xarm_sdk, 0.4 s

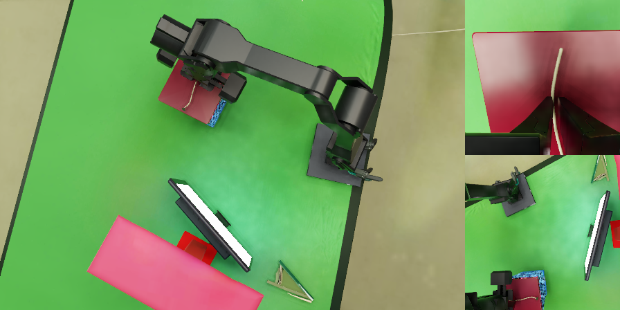R 381 -82 164, 20 -3 -98, -94 27 -20, 3. Camera 253 146 1005, 2 -9 -100, -98 -21 0
arm.set_servo_cartesian([381.1, -82.3, 163.7, -168.4, 1.7, -105.8])
arm.set_gripper_position(27)

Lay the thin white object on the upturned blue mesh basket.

arm.set_servo_cartesian([381.0, -81.9, 164.2, -168.1, 1.7, -105.8])
arm.set_gripper_position(298)
